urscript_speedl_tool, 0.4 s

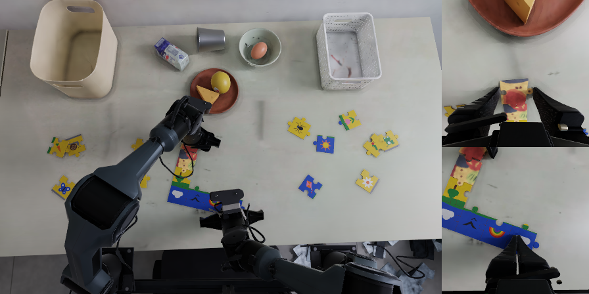R 27 819 1, -6 92 38, 99 2 12, 0. L -78 822 194, -1 100 -1, 95 0 -32, 69. Camera 834, 0 98 21, 100 0 0

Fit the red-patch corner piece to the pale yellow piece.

speedl(in_tool([0.000, 0.000, 0.000, 0.00, 0.00, 0.00]), a=5) # right
rq_move(255) # right
speedl(in_tool([-0.002, 0.005, -0.001, 0.00, 0.00, 0.01]), a=5) # left
rq_move(102) # left
